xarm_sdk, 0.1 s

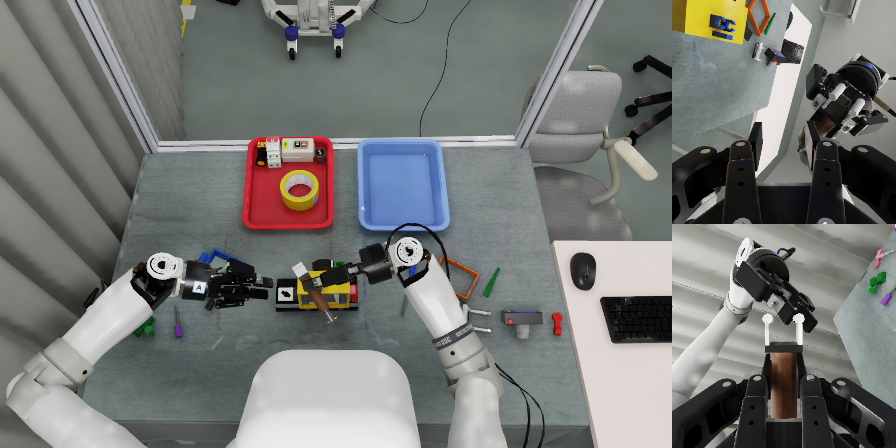R 391 30 331, -28 95 -13, 36 -2 -93, 23. L 393 121 309, 4 -93 -36, 24 -34 91, 38. Camera -14 -23 1292, 49 0 -87, 1 -100 0
right.set_servo_cartesian([391.0, 30.3, 331.1, -98.0, -19.9, 19.2])
right.set_gripper_position(220)
left.set_servo_cartesian([392.7, 120.8, 309.1, 111.5, 12.1, 7.5])
left.set_gripper_position(363)

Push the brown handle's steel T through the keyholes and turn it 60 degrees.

right.set_servo_cartesian([392.3, 47.1, 317.5, -112.5, -27.0, 31.1])
right.set_gripper_position(0)
left.set_servo_cartesian([399.6, 121.9, 300.4, 110.8, 15.3, 6.8])
left.set_gripper_position(369)
